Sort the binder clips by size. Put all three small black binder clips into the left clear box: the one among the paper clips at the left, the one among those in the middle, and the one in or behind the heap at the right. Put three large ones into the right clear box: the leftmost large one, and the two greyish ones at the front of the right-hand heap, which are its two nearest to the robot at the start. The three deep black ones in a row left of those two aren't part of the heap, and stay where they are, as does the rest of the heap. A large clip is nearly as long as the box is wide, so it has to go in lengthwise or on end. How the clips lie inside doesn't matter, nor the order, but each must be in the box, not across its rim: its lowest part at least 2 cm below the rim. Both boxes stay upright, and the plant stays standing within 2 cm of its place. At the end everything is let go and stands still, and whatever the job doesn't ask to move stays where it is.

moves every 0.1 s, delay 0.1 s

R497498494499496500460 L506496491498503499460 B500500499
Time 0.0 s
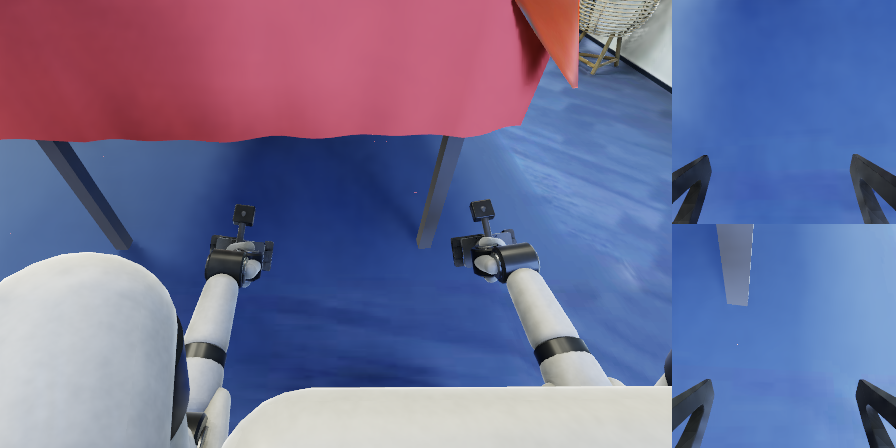C546 R585656383514566574598479501089e575603265 L444659382488567574598518500089e455604264

R494495487497493501460 L511492481496505499460
R492493480495489501467 L515491472494507498467
R491497474494488501488 L517495467493508497488
R492498476495489501500 L514496471494507498500
R491498477495489501500 L514495471493508499500
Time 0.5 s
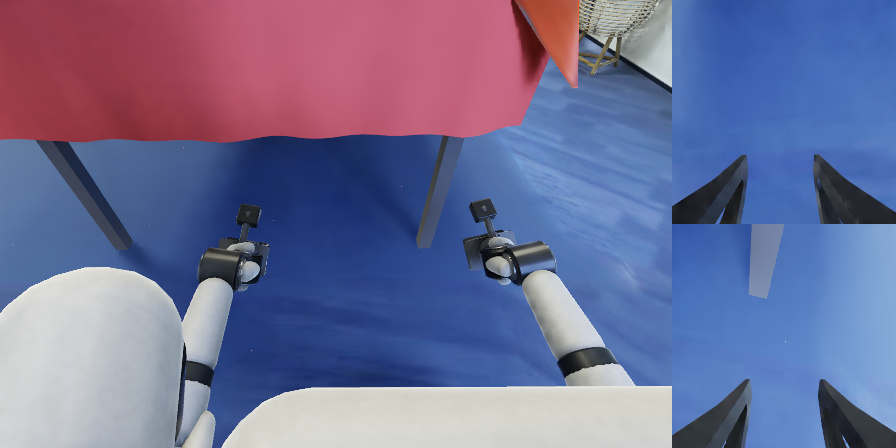C546 R582652377502569572597480516042e582603260 L451652373497571571598514489042e451605256

R490496476494488501500 L517492469493508498500
R491496477494489501500 L516491472494508498500
R491496476494489501500 L515493471493508498500
R490496475494488502500 L516493468493508498500
R491496477495489501500 L516492471494507498500
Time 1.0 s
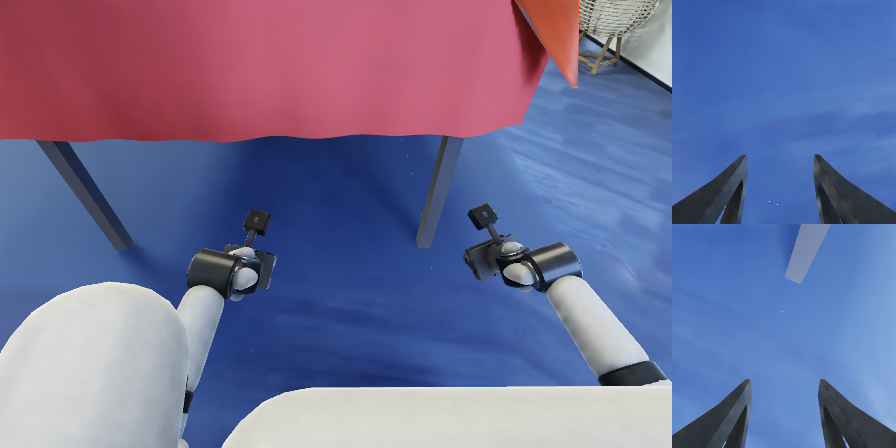C546 R576649367487575565592484536042e591599253 L460646360509577563596509475042e445604249

R492496476495489501500 L515493470493507498500
R492494475494488501500 L515491469493508498500
R494494477495489500500 L514491473494508498500
R492493475494487501500 L510494476495506499500
R489493472493486502500 L509494478495505499500
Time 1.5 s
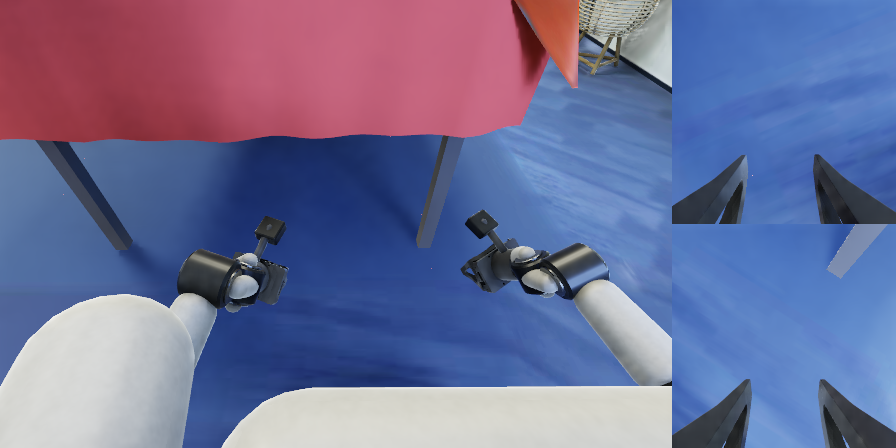C546 R571645356474579555583490554042e601593248 L469641346521582554592502461042e440602243

R494495479495490500500 L506496484496504499500e488493497
R495496482496492500500 L500500493e489493500
R493496482496492501500 L494501499
R494495483496492501500 L495501501
R495496486497493501500 L495501501
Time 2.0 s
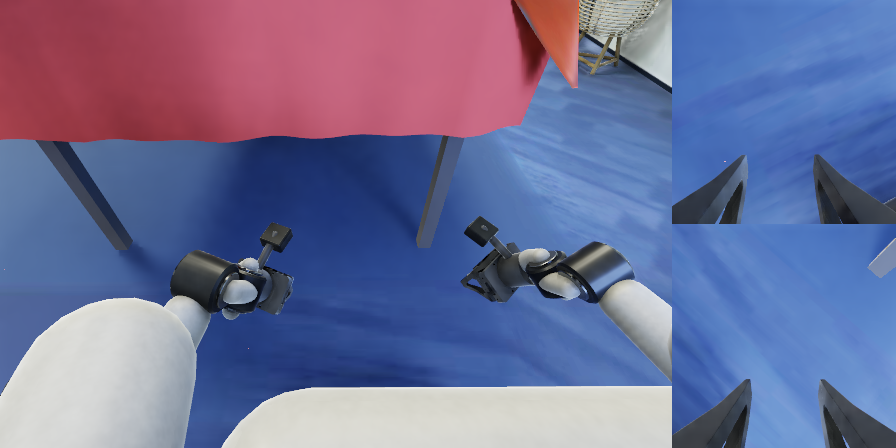C546 R567642348464582544573496568042e607587246 L473640340525584548590498456042e436600242

R496498489498495500500 L495501501
R495498491498495500500e509488501 L496501501e491494503
R495498491498495501500e510487502 L497501501e490493503
R497497492499495501500 L496500501
R496496493499496500500 L499499501
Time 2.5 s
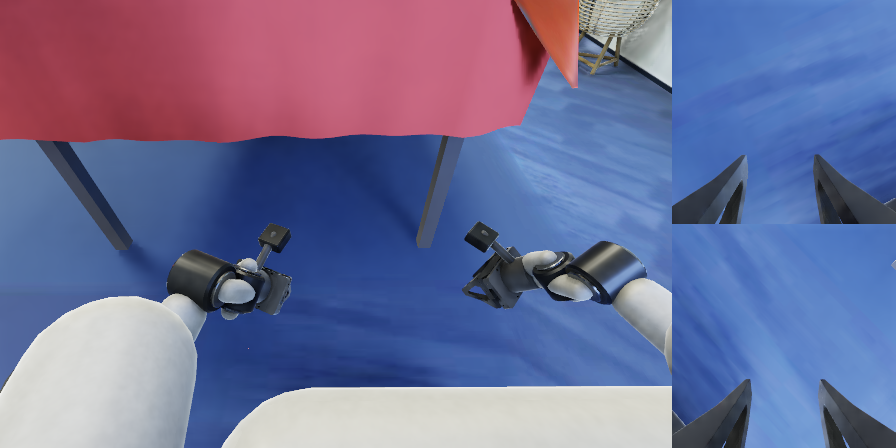C546 R566641343460584538568499573042e611582245 L472640340524584548590499457042e434599242

R495496493499496500500
R496498493499497501500
R498499495e505492501 Le492494503
R498500497e504494502 Le493494503
L497500501
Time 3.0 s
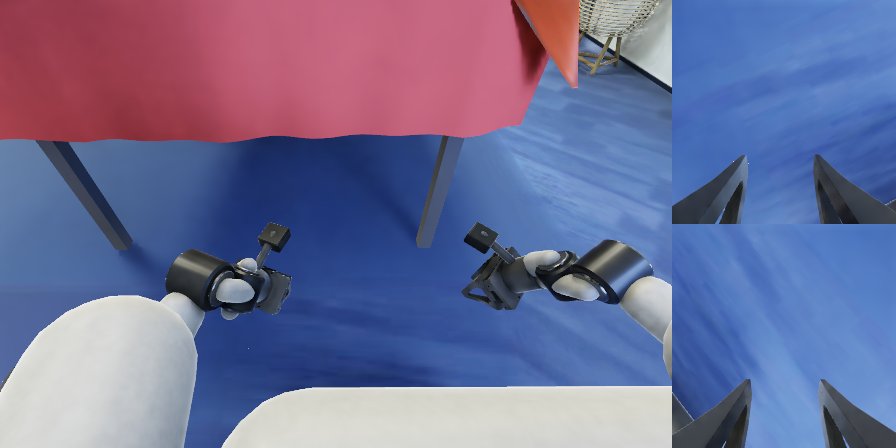C546 R565640341458584535565500576042e613580245 L472640340525584549590499457042e433598243

hold
hold
hold
hold
hold
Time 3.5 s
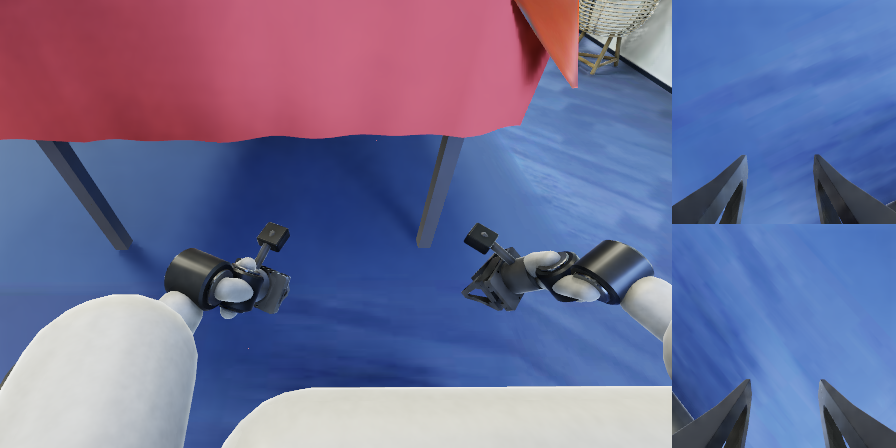C546 R565640341458584535565500576042e613579245 L471640341524584549590499457042e433597243

R500493500e500492501 L500493500e500493500
R499486500e500485501 L501486500e501486500
R500479500e500480501 L501480500e501481500
R500477501e500478501 L501478500e501479500
R500477500e500478501 L501478500e500478500
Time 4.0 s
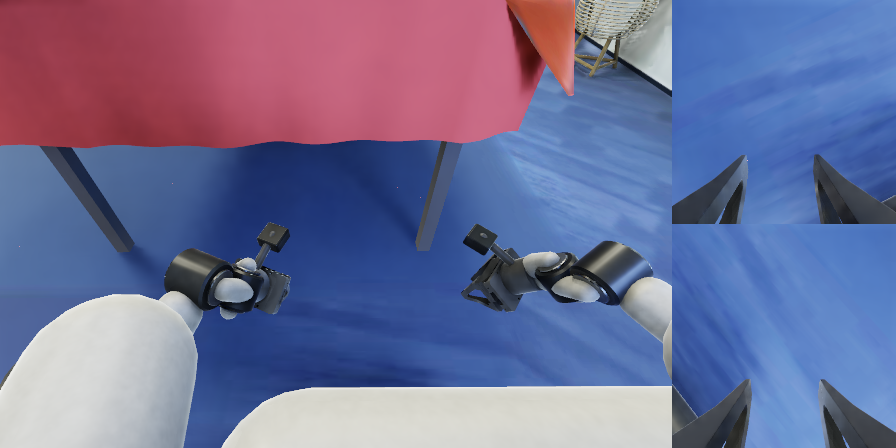C546 R566639341458584535564500576042e614578246 L472639341524584549590499457042e433596243

R500477501e500477501 L500477500e500478500
R501477501e500477501 L500477500e500478500
R501477501e500478501 L500477500e500478500
R500477500e500478500 L501477500e501478500
R500477500e500478500 L500477500e501478500
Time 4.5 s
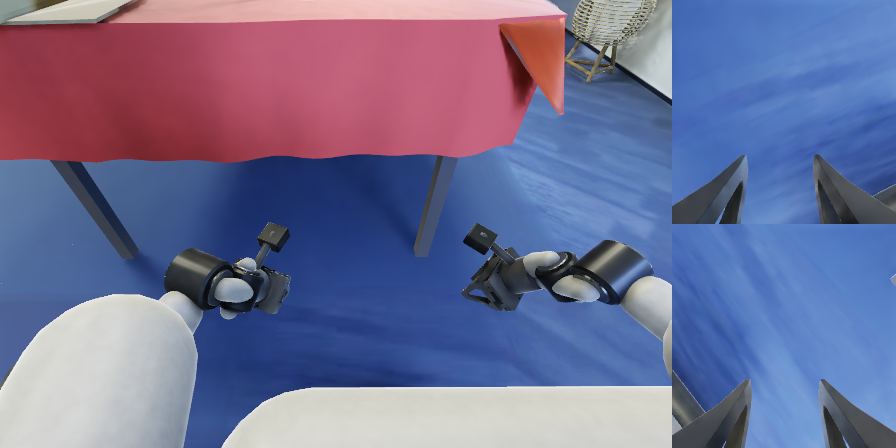C545 R567637341458584535564500576042e616575246 L474637340524584549590499457042e435594243

R500477500e500478500 L500477500e500478500
R500478500e500478500 L501477500e500478500
R500478500e500478500 L501477500e501478500
R501477500e500478500 L500477500e501478500
R500477500e500478500 L500477500e500478500
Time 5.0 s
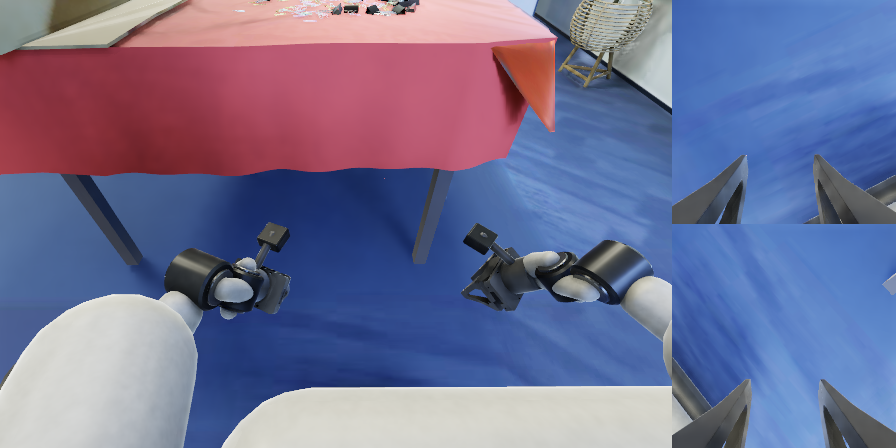C546 R564640342458584535565500576042e613578247 L470640343524584549590499457042e431597245

R500478500e500478500 L500477500e500478500
R500478500e500478501 L501477500e500478500
R501477500e500478500 L501477500e501478500
R500477500e500478500 L500477500e501478500
R500477500e500477500 L500477500e500477500
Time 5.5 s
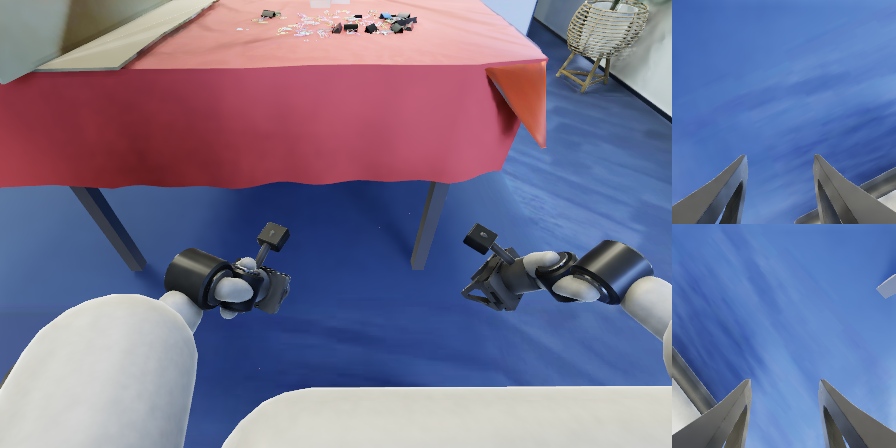C545 R563637345458584535563500578042e614575251 L470637343523584549591499459042e433594245

R501477500e500478501 L501477500e500477500
R501477500e500478500 L500477500e500478500
R500478500e500478500 L500478500e501478499
R500478500e500478501 L500478500e501478499
R501477501e500478500 L501478499e500478499
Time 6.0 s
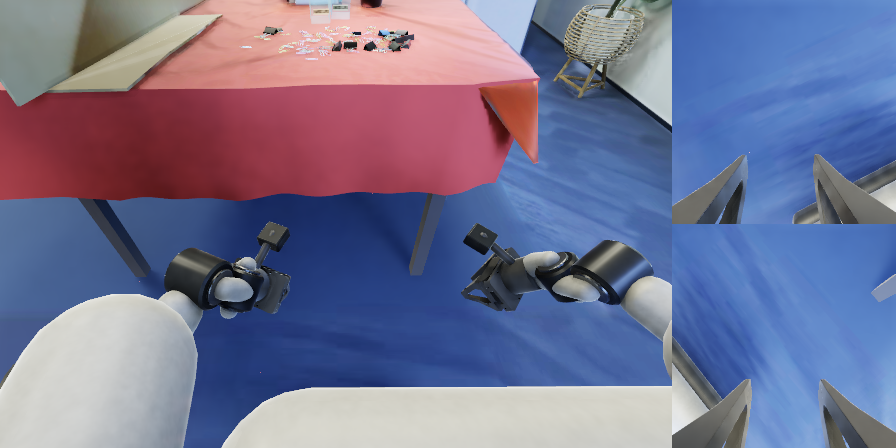C545 R563636341458584535564500577042e613575247 L470636341524584549591499458042e432593243

R500477501e500478500 L500478499e500478499
R500477501e500478500 L500478499e500478499
R500477500e500478500 L500478499e501478499
R500477500e500478500 L501478499e501478499
R501477500e500478500 L501478500e501478500
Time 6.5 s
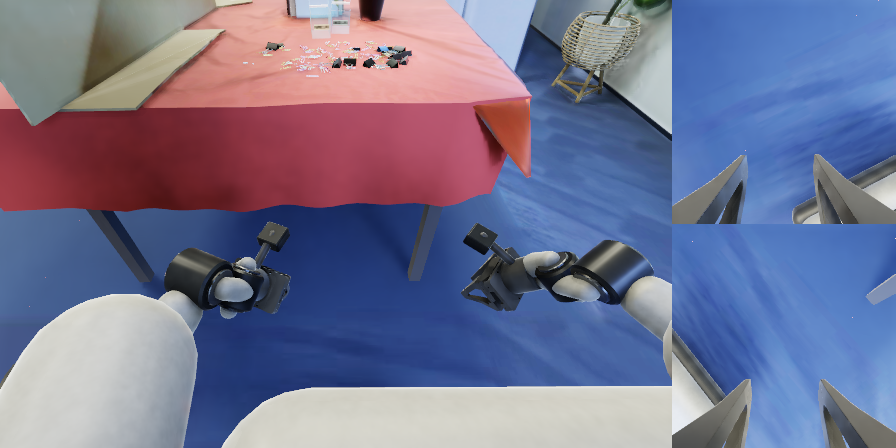C546 R565640342458584535564500577042e615579248 L472640342524584549591499458042e434597244

R501477501e500478500 L501477500e500478500
R500478500e500478501 L501478499e500478499
R500478500e500478500 L500478499e500478499
R500477500e499478500 L500478500e501478499
R500477500e499478500 L500478500e501478499
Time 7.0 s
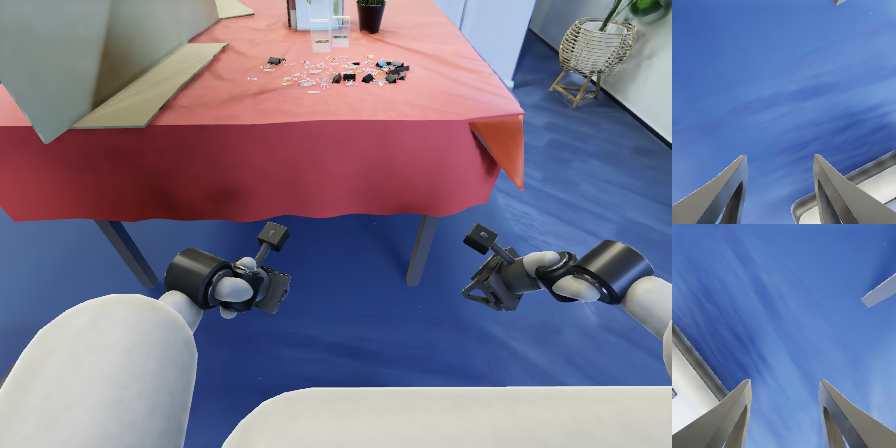C545 R565633342458584536565500576042e613572247 L471633343524584549590499456042e432590246

R500477500e500478500 L501478499e500478499
R500477501e500479500 L501478499e500478499
R501478500e500479500 L501478499e500479499
R501478500e500479500 L501478499e501478499
R501479501e498478500 L500479500e501477498
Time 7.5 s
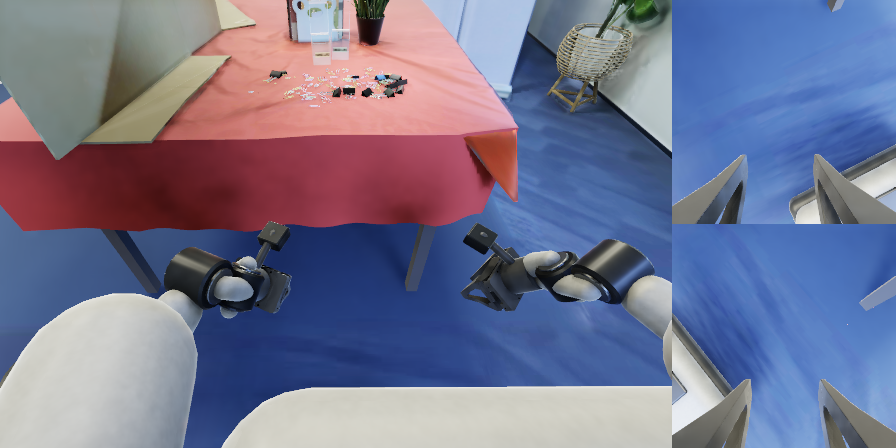C545 R564638341458583535565501576042e613577247 L472638342525584549590498457042e432595245

R502478500e498477500 L498477500e502475498
R501477500e498477500 L500477499e501476498
R500477501e498479500 L501478499e501477499
R500478501e499479500 L501478499e501478499
R500479500e499479500 L501479499e501478499
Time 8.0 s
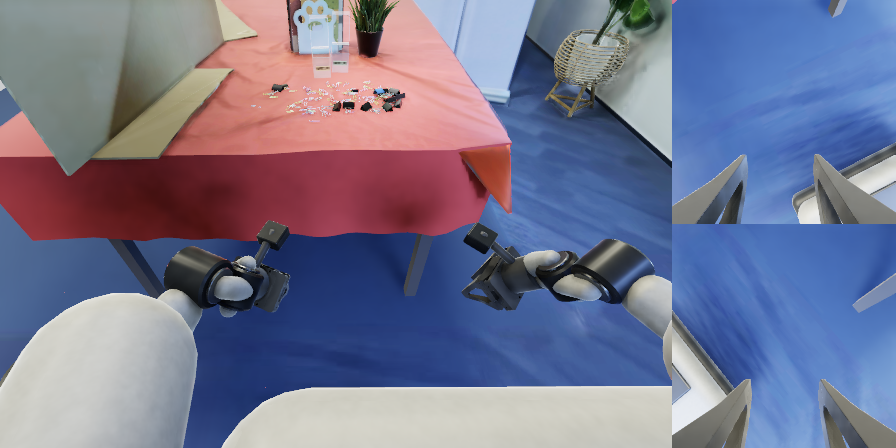C546 R567638340458584535564499577042e617576245 L473637339523584550591500458042e436595241

R500479499e499479500 L501479499e501478499
R500478500e499479500 L501478499e501478499
R500478500e499479500 L501478499e501478499
R500478500e499479500 L501478499e501478499
R500478500e499479500 L501479499e501479499
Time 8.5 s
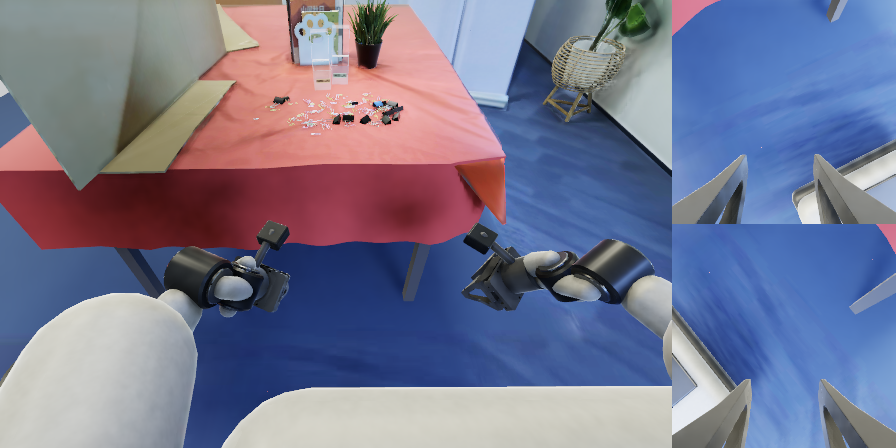C546 R565638343458584535564500577042e615576248 L471638343523584549591500458042e433595245

R500478501e499479500 L501479499e501479499
R500478500e499479500 L502479499e501479499
R500478500e499479500 L501478499e500478499
R500478500e499479500 L501478499e500478499
R500478500e499479500 L501478499e501478499
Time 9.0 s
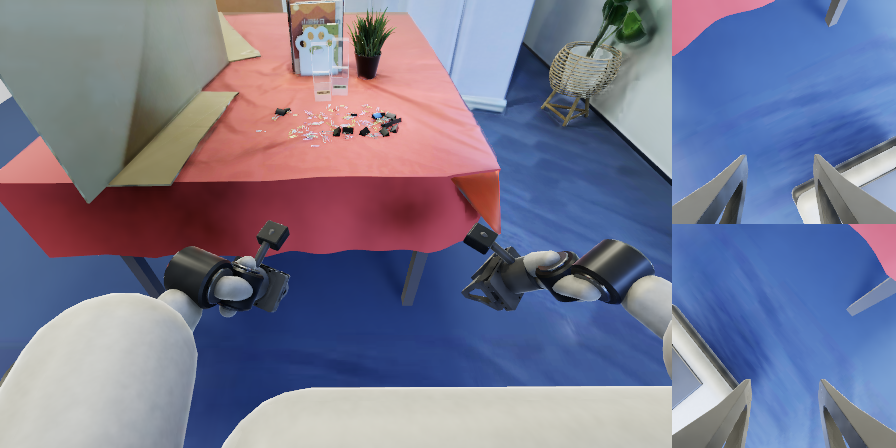C546 R564638341458584535563500577042e615576247 L470637340522584550591500458042e433595242

R500478500e499479500 L501478500e501479499
R500478500e499479500 L501478500e501478499
R500484500e499485500 L501485499e501485499
R500491500e499492500 L501492499e501492499
R500497500e499498500 L502497499e500497499
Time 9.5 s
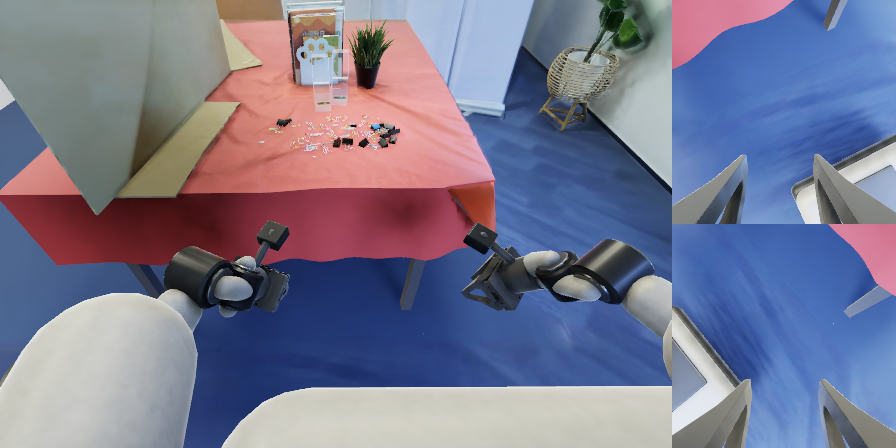C545 R565637343458584535564500577042e614576248 L471637343523584549590500457042e432594245

Re499500500 L502499499e501499499
Re499500500 Le501499499
Re499500501 Le501499499
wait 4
R500492500e500491501 L500492499e501493499
R500485500e500484501 L500485499e501486499
R501479500e500479501 L499480500e500480500
R500478500e500478501 L500478501e500478500
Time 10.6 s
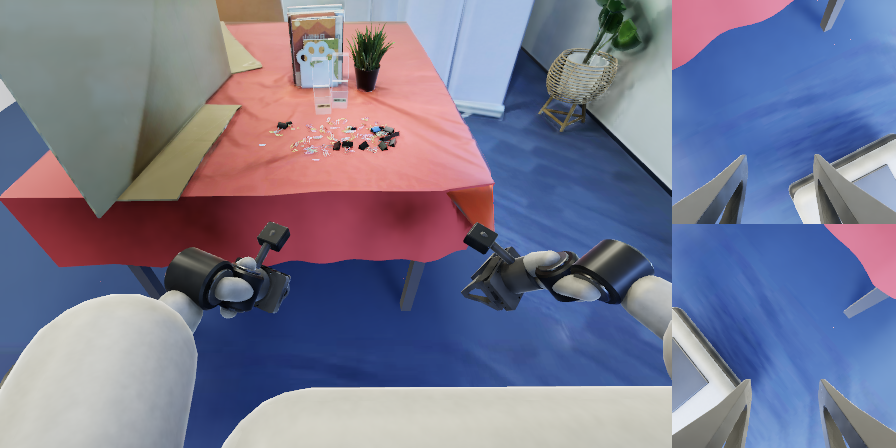C546 R565642344458584535563500577042e615581250 L471642343523584549591499458042e434600245

R500478500e500477501 L500477500e500478500
R500477500e500477501 L499476501e500477500
R500478500e500477501 L498477501e500477500
R500478500e500477501 L498477501e500477500
R500478500e500478501 L499477501e499478500
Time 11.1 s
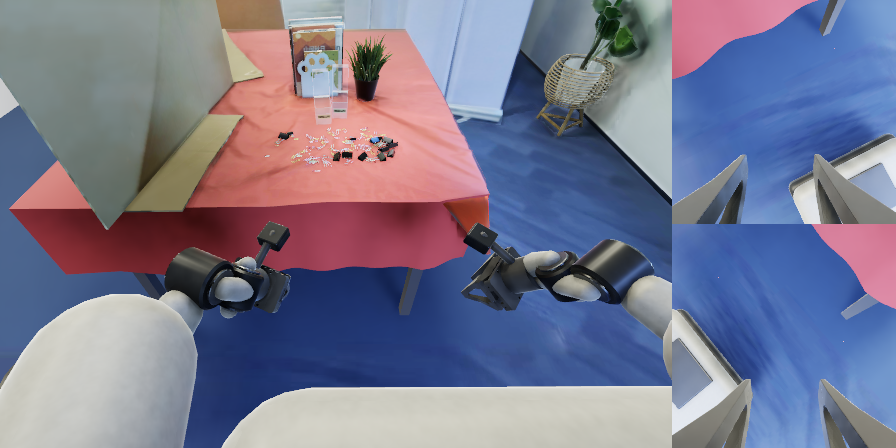C545 R564633342458584535564500576042e613571247 L470633342524584549590499457042e432590244

R500478500e500478501 L499477500e500478500
R500479500e499478500 L498478500e500477499
R501477500e499475500 L496476502e501474499
R501476500e500475500 L499476501e500475500
R500477499e500477500 L499477501e500476500
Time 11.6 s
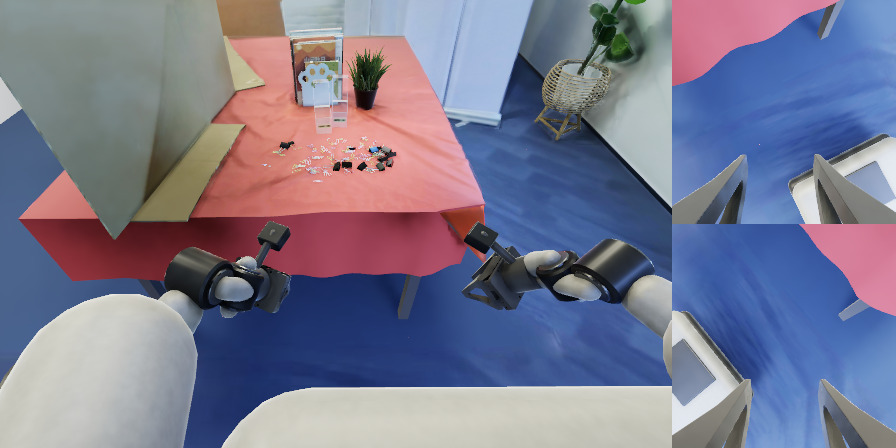C546 R565639341458584535564500577042e615578246 L471639341524584549590499457042e433597243

R500478500e500478501 L499478501e500477500
R500478500e500477501 L499477501e500477500
R500478500e500478501 L499477500e499477500
R499478499e500478501 L499478500e499478500
R499478500e500478501 L498477501e499478500
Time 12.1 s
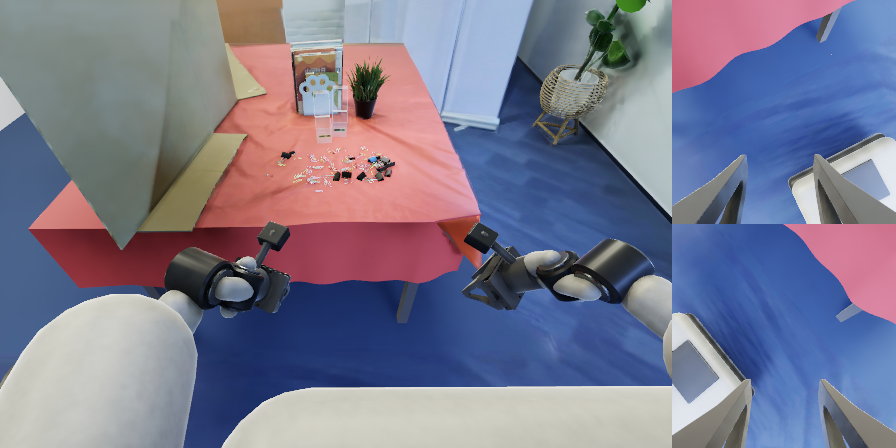C546 R566639343458584535564500577042e615578248 L472639342524584549590499457042e434597244

R500478500e500477501 L499477501e500477500
R499478499e500477500 L498477501e499477500
R500478499e500478500 L499477501e499477500
R500479499e499478500 L498478501e500477499
R502476500e499475500 L496477501e501474499
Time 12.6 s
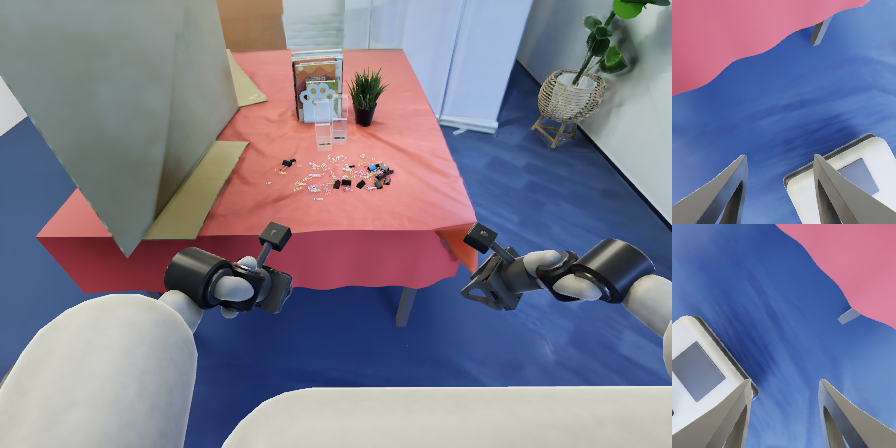C546 R566638341458583535565501576042e615577246 L474638341525584548590498457042e434596244

R501476500e500475501 L498476500e500475499
R500477500e500477501 L498477501e499476500
R500480500e500481501 L498481501e499480500
R500488500e500488501 L499488501e499487500
R500495500e499494501 L499494500e500493499
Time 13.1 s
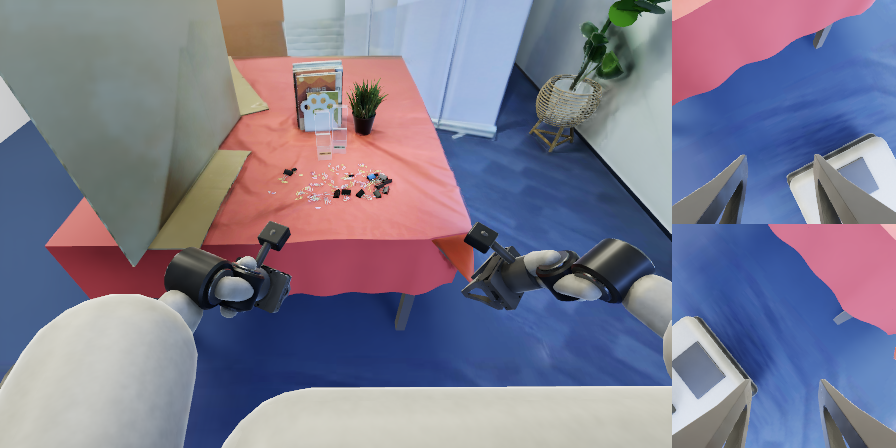C546 R566640341458583535565500576042e615579246 L473640341525584549590498457042e434598244

R500497500e499496500 L497497501e501495499
Re499496500 L498498501e501495499
Re499496500 L498498501e501495499
L497498501
L498497501
L498498500
L499498500
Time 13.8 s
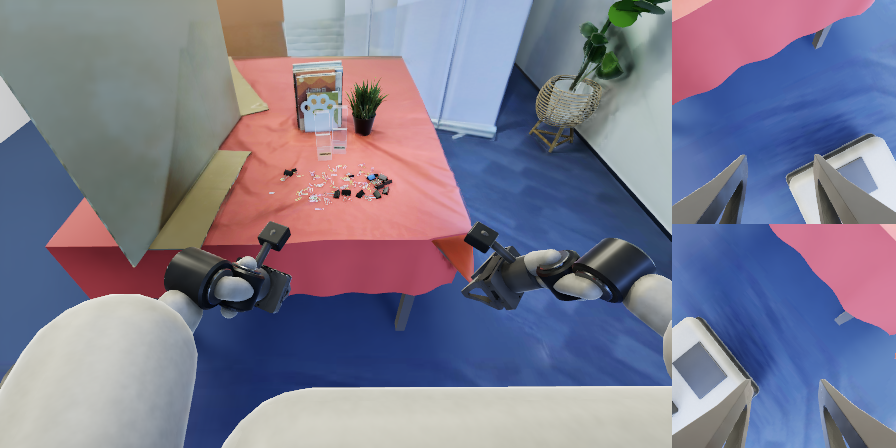C546 R566640341458584535565501576042e615578246 L473640341525584549590499457042e434598244

hold
L500498500
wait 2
B505501500
B510502500
B515502499
B518503499
B519504500
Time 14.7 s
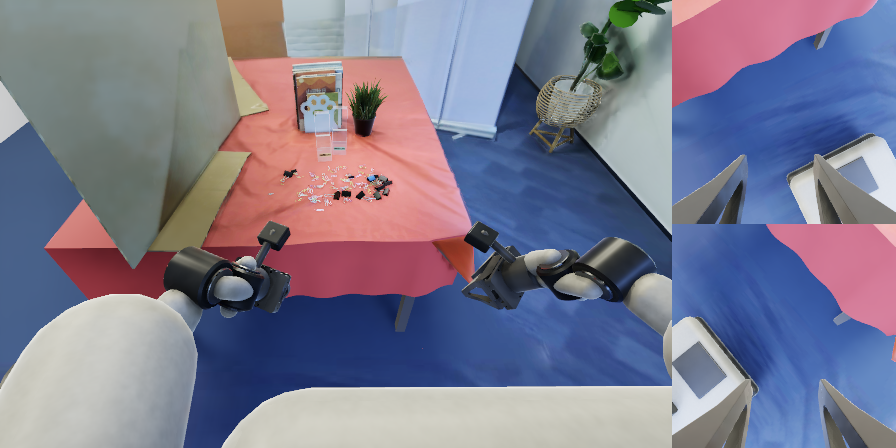C546 R566640341458584535565500576042e615578247 L473640341524584549590499457042e434598244

B519504500
B519504500
B519504500
B519504500
B520505500
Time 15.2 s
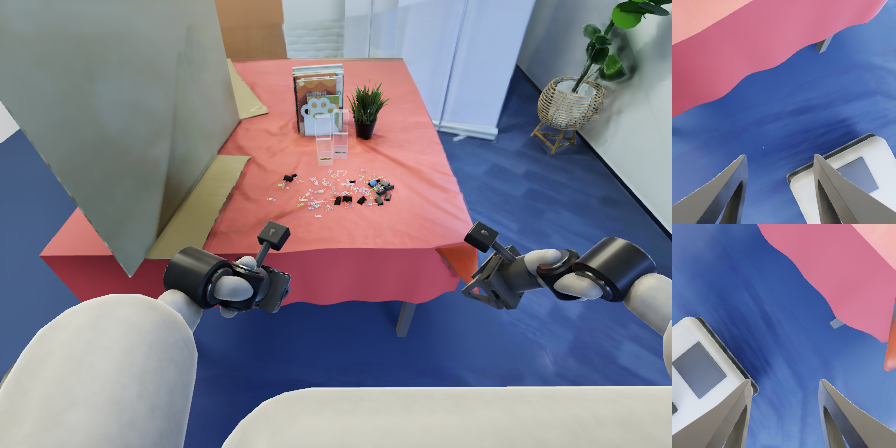C545 R567638342458584535564500577042e617577247 L474638341524584549591499458042e435596243

B520505500
B520505500
B520504500
B519504500
B519504500
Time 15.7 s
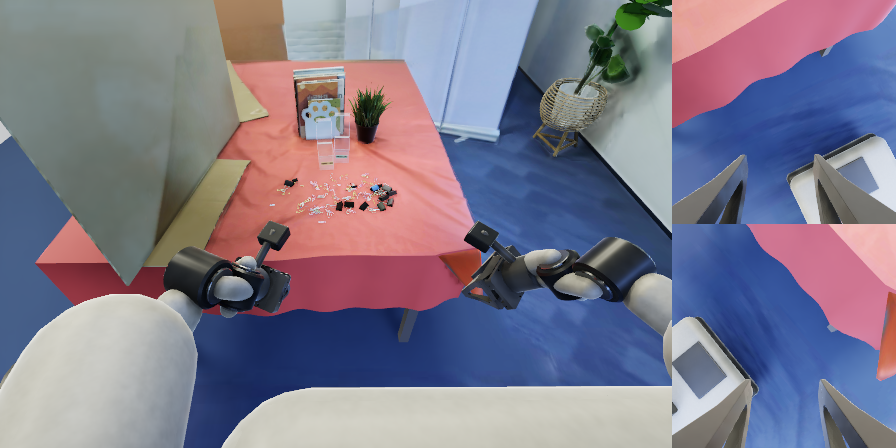C546 R561635341458584535565500576042e610573246 L468635341524584549590499457042e429593244

B519504500
B519504500
B519504500
B519504500
B520504500
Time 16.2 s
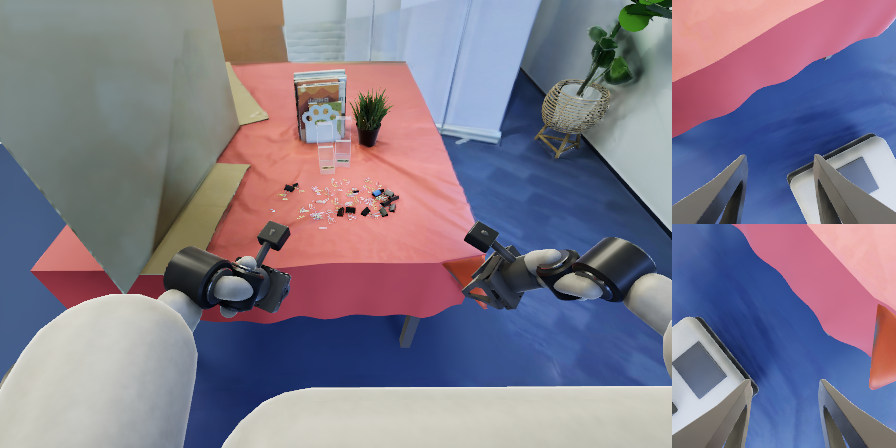C545 R564637344458584535565500576042e613576249 L471637344524584549590499457042e431595247

B520504500
B520505500
B520505500
B519505500
B519504500
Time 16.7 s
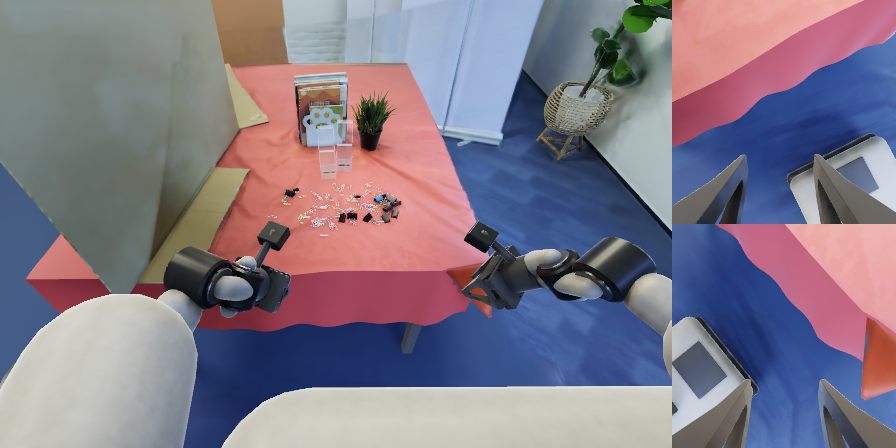C546 R566639343458584535564500577042e616578248 L473639342524584549590499457042e434597245

B519504500
B519504500
B519504500
B520504500
B520504500
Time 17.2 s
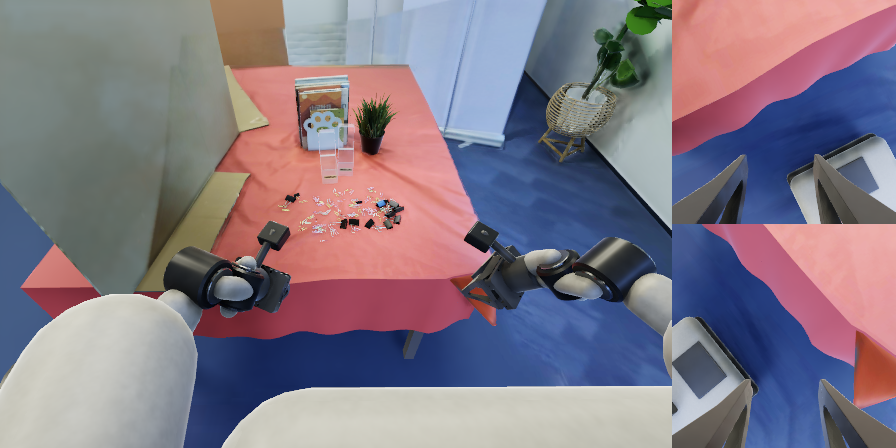C546 R563638345458584535565500576042e612576250 L470638345525584549590499456042e430596248

B520504500
B520505500
B519505500
B519505500
B519504500
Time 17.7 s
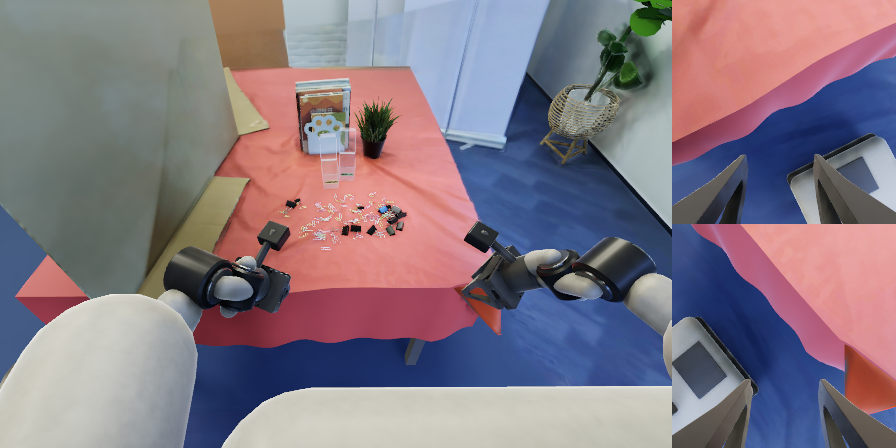C546 R566640342458584535565500576042e616579247 L473640342524584549590499457042e434598244

B519504500
B519504500
B519504500
B519504500
B520504500
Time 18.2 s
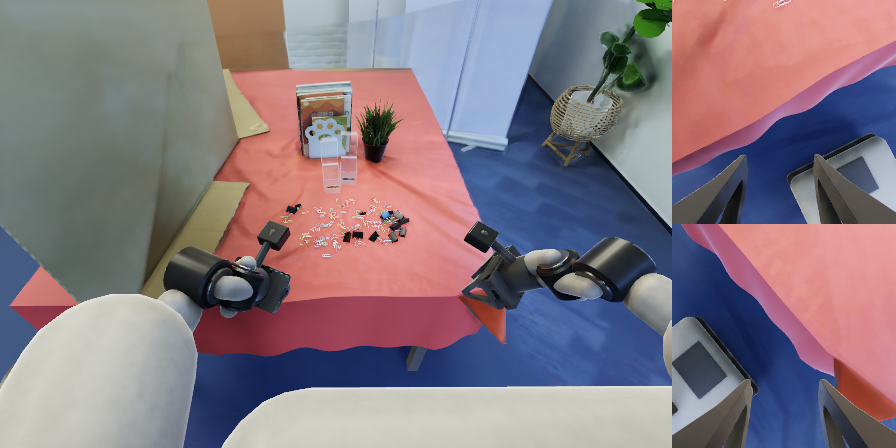C545 R563641344458584535564500577042e613580250 L470642344524584549590499457042e431600246

B520504500
B520504500
B519504500
B519505500
B519505500
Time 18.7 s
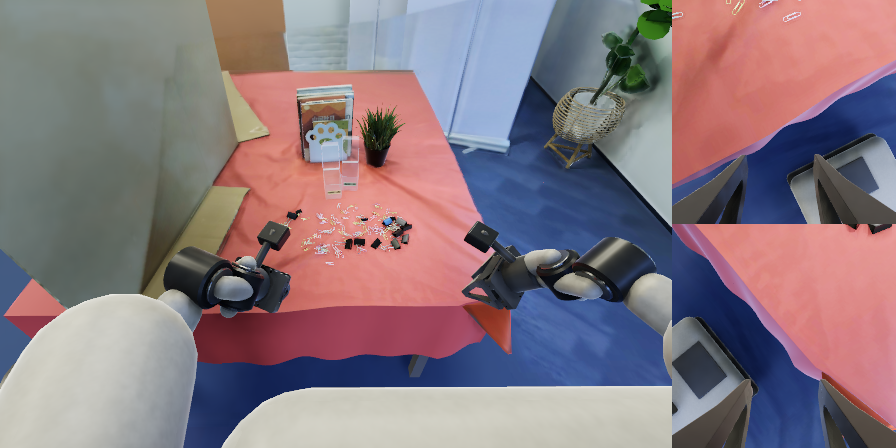C546 R567638338458584535564500577042e618577244 L474638337524584549591499458042e436597239

B519505500
B520504500
B520504500
B520504500
B519504500
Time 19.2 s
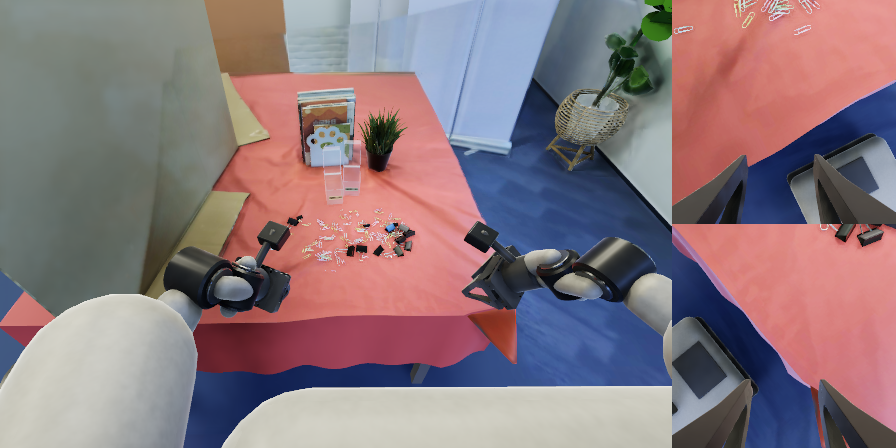C546 R566637342458584535564500577042e616576248 L473638342524584549590499457042e434596244

B519504500
B519504500
B519504500
B520504500
B520505500
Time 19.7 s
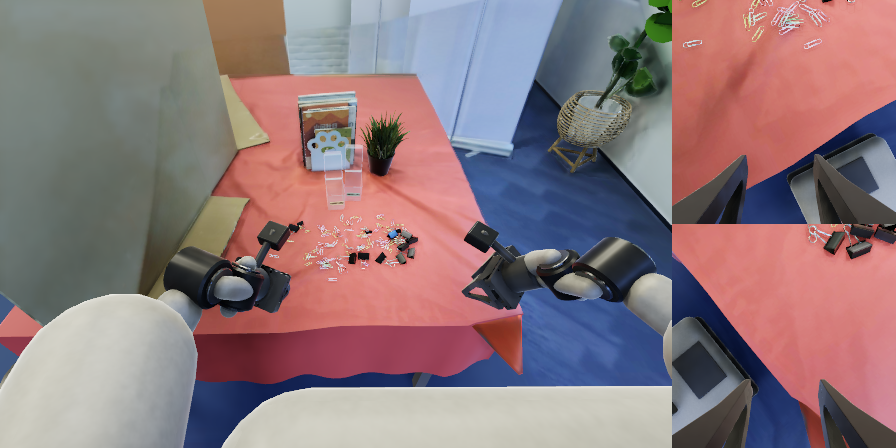C546 R563639341458584535565500576042e612577246 L470639341524584549590499457042e431597244

B520505500
B519505500
B519504500
B519504500
B519504500
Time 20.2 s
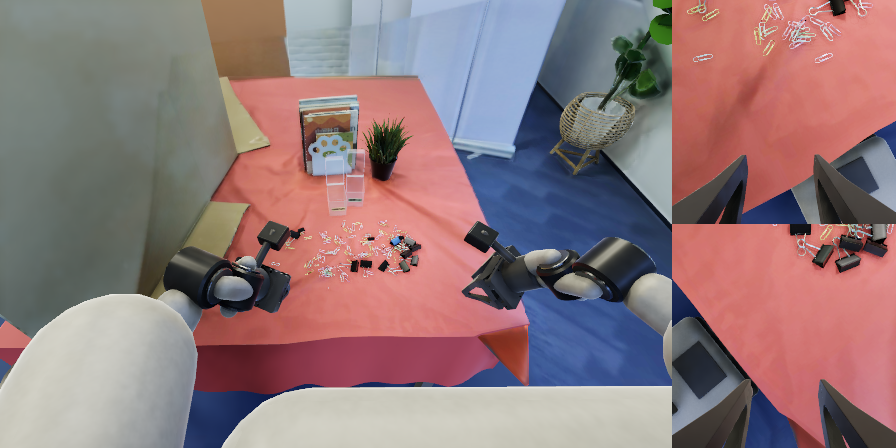C545 R567636346458584535564500576042e617574251 L474636346524584549590499457042e435594248

B520504500
B520504500
B520504500
B519504500
B519504500
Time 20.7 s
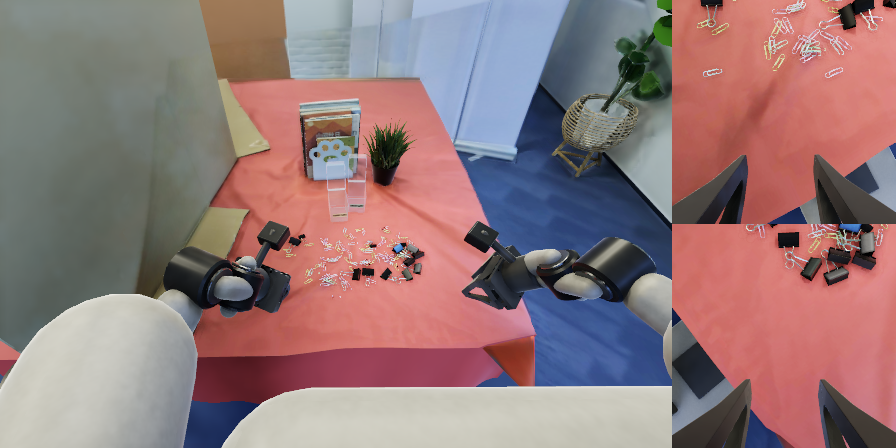C546 R566640343458584535564500576042e616579248 L473640343524584549590499457042e434598245

B519504500
B519505500
B520505500
B520505500
B520504500
